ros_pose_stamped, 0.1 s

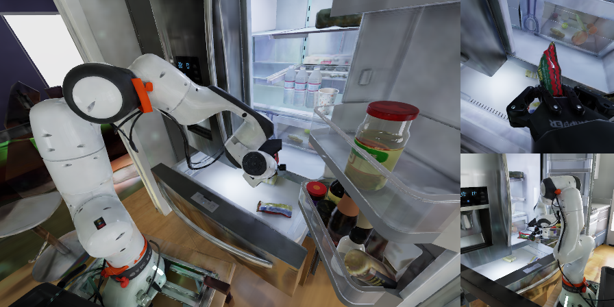R 503 -372 320, 76 -3 -65, 6 -99 11, 37. Camera -153 -471 863, 75 34 -57, 35 -93 -9
pose: {position: {x: 0.5030, y: -0.3721, z: 0.3202}, orientation: {x: 0.906, y: 0.051, z: 0.418, w: 0.038}}
gripper: {position: 0.0374}

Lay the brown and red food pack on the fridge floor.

pose: {position: {x: 0.5315, y: -0.4423, z: 0.3316}, orientation: {x: 0.906, y: -0.084, z: 0.408, w: 0.080}}
gripper: {position: 0.0005}
